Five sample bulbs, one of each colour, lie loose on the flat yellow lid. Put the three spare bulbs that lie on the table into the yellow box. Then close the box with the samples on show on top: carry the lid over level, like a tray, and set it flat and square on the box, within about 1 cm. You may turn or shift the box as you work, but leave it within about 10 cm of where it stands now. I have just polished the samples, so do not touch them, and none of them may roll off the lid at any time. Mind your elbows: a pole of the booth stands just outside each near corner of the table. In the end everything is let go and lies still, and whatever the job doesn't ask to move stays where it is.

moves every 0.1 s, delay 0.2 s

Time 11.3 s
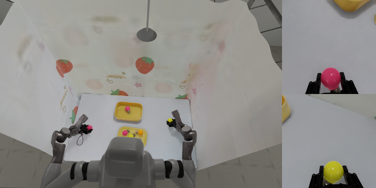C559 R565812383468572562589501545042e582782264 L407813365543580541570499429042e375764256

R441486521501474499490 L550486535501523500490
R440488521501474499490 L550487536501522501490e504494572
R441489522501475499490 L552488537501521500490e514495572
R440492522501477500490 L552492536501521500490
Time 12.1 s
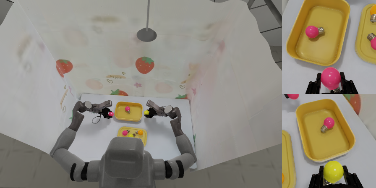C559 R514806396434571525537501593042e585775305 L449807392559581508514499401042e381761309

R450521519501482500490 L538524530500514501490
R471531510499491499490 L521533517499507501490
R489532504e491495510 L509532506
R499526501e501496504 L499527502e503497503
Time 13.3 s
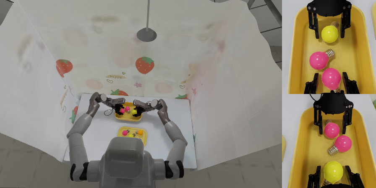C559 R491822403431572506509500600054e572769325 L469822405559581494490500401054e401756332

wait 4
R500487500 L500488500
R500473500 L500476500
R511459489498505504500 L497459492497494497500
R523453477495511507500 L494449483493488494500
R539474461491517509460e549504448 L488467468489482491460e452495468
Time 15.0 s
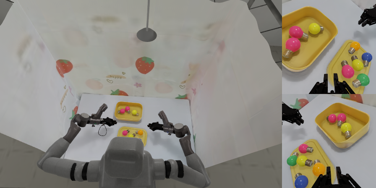C559 R522805365421551534558542570012e597769266 L457806370581557516547455424013e367755288

R496541465492510505500e470497461 L502538468493493497500
R493533485496505502500e481505486 L507528485497497498500
R493522495498502502500 L506522494
R497510500 L503510500
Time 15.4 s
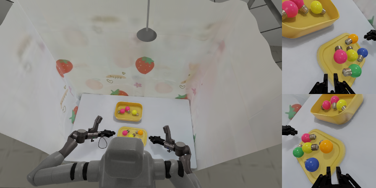C559 R524817346424547544565556552012e587766240 L456817353582553524555443439013e364751271

R499504501 L500503501
L499500502
hold
hold
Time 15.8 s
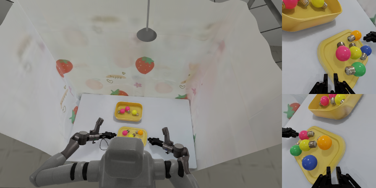C559 R522821346423547544564558550012e585767239 L457821352582553524555442440013e365754270

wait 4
R497503501 L503503500
R494507502 L506507501
R495507501 L506508500
R496506501 L504507501
R498505501 L502505501
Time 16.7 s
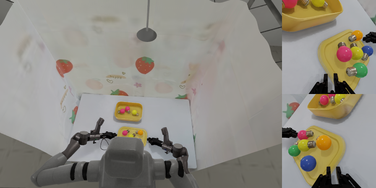C559 R521823346423547544564558550012e584768240 L458823353582553524555442440013e366756271

R500504501 L501503500
R501503499
R501503499
R501503499
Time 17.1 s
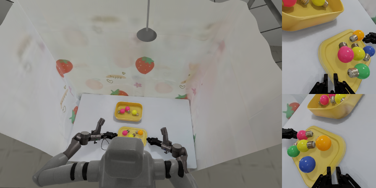C559 R520824347423546544564558551011e584769240 L459824353582552524555442440012e367757271

R501503499
R501503499
R501503499
R501503499
R501502499
R500502498
R497502498 L503501498
R495501498 L505501498
R494501498 L506501496
R495501498 L505501496
R496502499 L505501497
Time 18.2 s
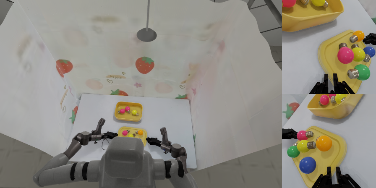C559 R519824347423546545564557551011e584769240 L460824353582552525555442440011e367758271

R497501499 L504500497
R497501499 L504500497
R497499499 L504498497
R496496498 L504495497
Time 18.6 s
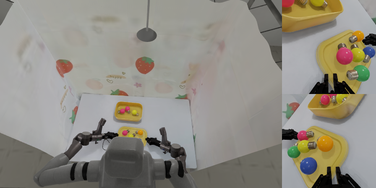C559 R518824347424547545565557551010e583770240 L461824353581553525556443440010e368758271

R496493498 L504493497
R496491498 L504490497
R496490500 L506488498
R495489501 L507487499
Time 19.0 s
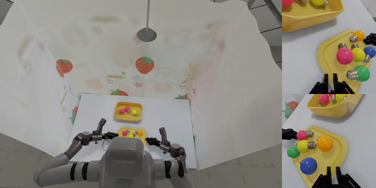C559 R518824346424548544565557550011e583770240 L461824353581554524556443440011e368758271

R495491501 L507489499
R494493500 L507491499
R494494500 L507492498
R493494500 L508492499
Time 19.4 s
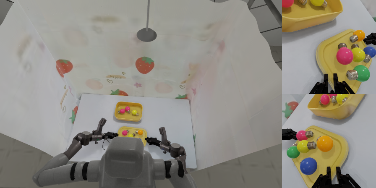C559 R518822347425549544566557550012e583769240 L461823353580555525557443441012e367757271

R494494500 L508492499
R494493500 L508492498501500497500
R494493499 L508492498501500497500
R494493499 L508491498501501497500
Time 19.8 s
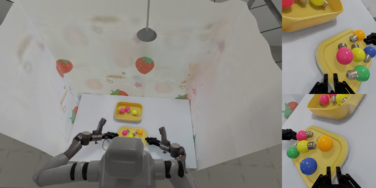C559 R518822347425549545566557549012e583770240 L461823353580555525557443441012e367757271

R494493499 L508490498501502497500
R494493500 L508490498501502497500
R494494500 L508491498500501497500
R494494500 L508491498500501497500
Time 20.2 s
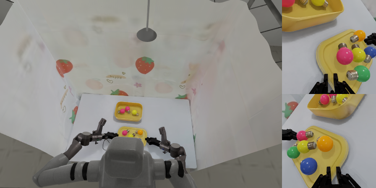C559 R518822347425549545566557549012e583770240 L461823353580555526558444441012e367757270

R494494500 L508491498501501497500
R494490499 L508487498501501497500
R494487499 L508483498500501497500
R494478502 L508475501500502497500
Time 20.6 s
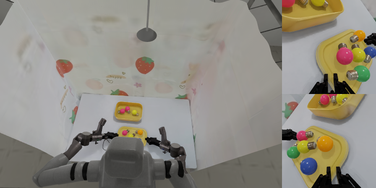C559 R518822347425549545566557549012e583770240 L461823353580555526558444441012e367757270

R493473505 L508469503501502497500
R492468512502499502500 L507465511502501497500
R492466517502499502500 L506464515501501498500
R491468525503499502500 L505466522502501497500
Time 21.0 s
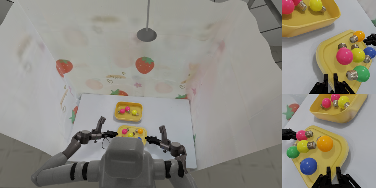C559 R517816348425549544566557549012e583770241 L461817354580555525558443441012e366755271

R491471529503499502500 L505469527502502497500
R489479533502498502500 L503479531501501497500
R489486536502498503500 L503485535501501497500
R491490524502499503500 L505490521501501497500
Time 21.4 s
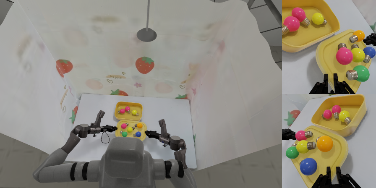C559 R516808358426550545567556549012e582776249 L459808364579555525558444441012e367757276

R491491524 L506489522501501497500
R489493529 L504492527500501497500
R490491525501498502500e504506530 L505490524501501497500
R490491526501498502500e505504531 L505491524501501497500
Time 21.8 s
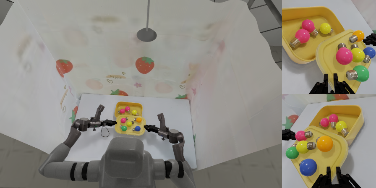C559 R514807369425549545567556549012e581781261 L458807375579555526558443442012e370761284

R490494531501498502500 L505492529501502497500
R490492525502498502500 L506491524501502497500
R489491525501498502500 L506491524
R488493530501498502500 L505492529
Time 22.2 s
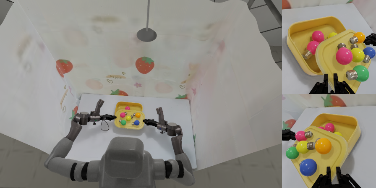C559 R513807381425549545566556549012e581784274 L456807386580555526558444441012e374764293

R490492522502499503500 L506490520
R490492519501498503500e503497521 L507490517
R490494519e504495524 L507493518
R492492517 L508491515500501497500
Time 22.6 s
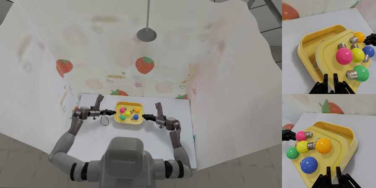C559 R511807391425549545566556550012e580784284 L454807396579555527558444441012e377764301

R492494513 L508492512501501497500
R491496512 L508494511501502497500
R491497510 L508495510501502497500
R491495505 L509493505501501497500
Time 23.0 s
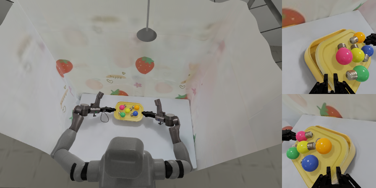C559 R510807398425549544566556550012e580783291 L453807403579555527559444442012e380764306

R491497503e504496505 L510495502
R491498502e505496505 L510496502500502497500
R492499501 L511496502500502497500e502496507
R493499500 L511495500501502497500
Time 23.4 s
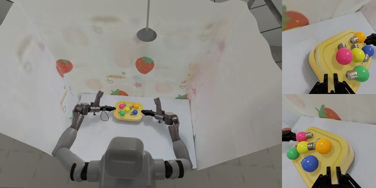C559 R509808401425548545566556550012e580782294 L453809406579555527559444442012e381763308

R492500498 L510497498501503497500
R492498497 L510496497501502497500
R493498497 L510495498501502497500
R493499497 L510496497500502497500
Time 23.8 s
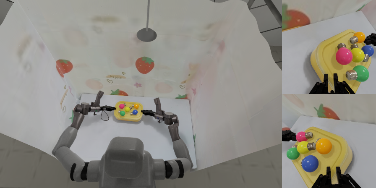C559 R509810402425548545566556550012e581782295 L453811407579555527559444442012e381763310

R493499496 L510496496500502498500
R494498496 L510495496
R494498496 L510495496500502498500
R494498496 L510495496500502498500
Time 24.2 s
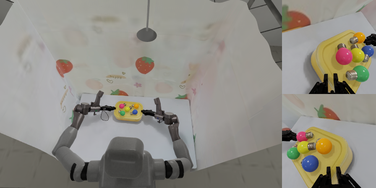C559 R509810403424548545565556550012e581782295 L453811407579554528559444442012e381763310

R494498496 L510495496500502498500
R494498496 L510495496500502498500
R494498496 L510495496500502498500
R494498496 L510495496500502498500
R493498496 L510495496500502498500
R493498496 L510495496500502497500
R494498496 L510495496500502497500
R494498496 L510495496500502498500
R496499498 L508496498500502498500
R499499499 L505496500500502498500
R503499498 L501496500500502498500
R508499497 L496496500
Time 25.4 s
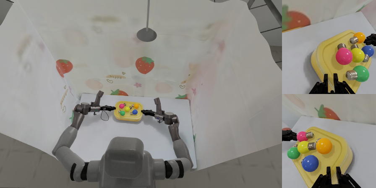C559 R509810403424547544565557551012e581782295 L453811407580554527558443442012e381762310

R515496491 L485494496
R521493486 L476491493
R523489479501500500538 L473486486501500499538
R524486474500500500538 L473481482501500499538
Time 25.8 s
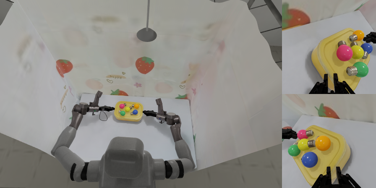C559 R513809400423547543564557551012e584780293 L449810406581553526557442441012e379761309

R520485471500500500525 L476480480501500499526
R516485472500500500507 L480481478501501499507
R509489479 L488485483
R505493487 L493489490
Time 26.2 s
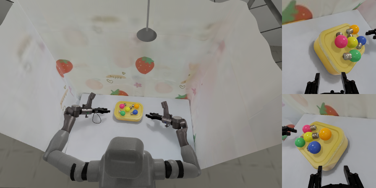C559 R523804391423547544564557551049e591777283 L438805398581553526557442441049e372756301

R501496493e508493494 L499492495
R500497497e506494498 L501494499
R500498498 L502494500
R499498499 L502494500
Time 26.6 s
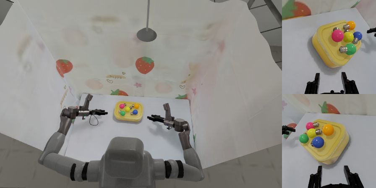C559 R525802386423547544564557551049e594775278 L435803394581553526557442441049e369754297

R499498500 L503494500
R499497500 L503493501
R499498500 L501496501
L501497501
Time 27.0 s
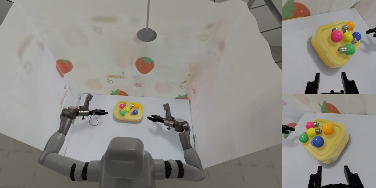C559 R525802386423547544564557551049e595774278 L435802394581553526556442441049e369754297

L500498501
hold
hold
hold
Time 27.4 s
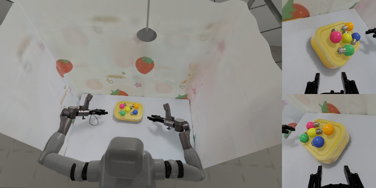C559 R525802386423547544564557551049e595774278 L436802394581552526556442440049e369754297

hold
hold
hold
hold
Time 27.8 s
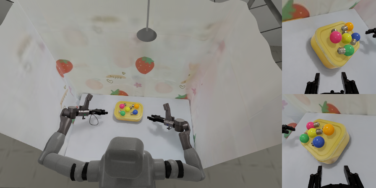C559 R525802386423547544564557551049e595774278 L436802394581552526556442440049e369754297

hold
hold
hold
hold
